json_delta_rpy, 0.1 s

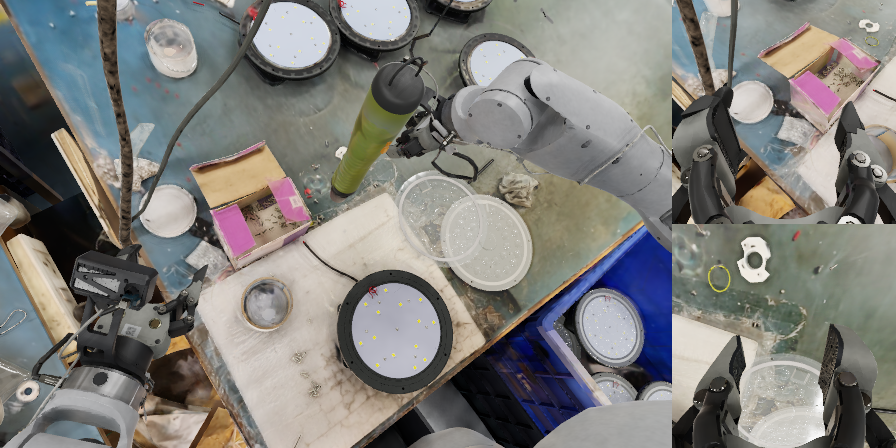R 499 -234 101, 35 12 -93, 30 -96 -1, 60. L 474 193 192, 64 -67 -38, -73 -69 -1, 71. Camera 329 166 748, 14 -31 -94, -53 -82 19

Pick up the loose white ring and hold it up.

{"right": {"position": {"x": 2.7, "y": 3.5, "z": -3.8}, "rotation": {"roll": -0.5, "pitch": 0.5, "yaw": -0.3}, "grip": 0.43}, "left": {"position": {"x": 2.8, "y": -4.9, "z": -1.7}, "rotation": {"roll": 0.1, "pitch": 0.1, "yaw": -0.5}, "grip": 0.54}}
